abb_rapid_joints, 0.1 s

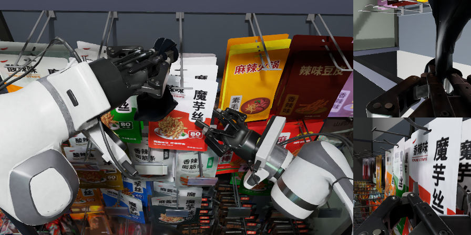R joints 29 -50 -30 -154 98 127 55, 435 -98 690, 50 83 25, 85 -52 1, 50. L joints -38 -52 3 -121 -20 151 18, 324 -9 975, 69 -72 -11, 72 70 -2, 10. Camera -119 -14 1326, 65 -2 -76, -1 -100 2
T_ROB_R: MoveAbsJ [28.7,-50.5,-30.0,-153.6,98.1,127.5,55.4], vmax, fine, tool0;
T_ROB_R: g_MoveTo 50.2;
T_ROB_L: MoveAbsJ [-38.5,-52.5,2.6,-121.0,-19.9,150.8,17.9], vmax, fine, tool0;
T_ROB_L: g_MoveTo 10.1;

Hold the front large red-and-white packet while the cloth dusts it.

T_ROB_R: MoveAbsJ [29.9,-49.9,-31.9,-152.6,94.2,123.9,58.6], vmax, fine, tool0;
T_ROB_R: g_MoveTo 50.4;
T_ROB_L: MoveAbsJ [-43.8,-58.9,9.9,-120.2,-20.6,142.4,23.5], vmax, fine, tool0;
T_ROB_L: g_MoveTo 0.0;
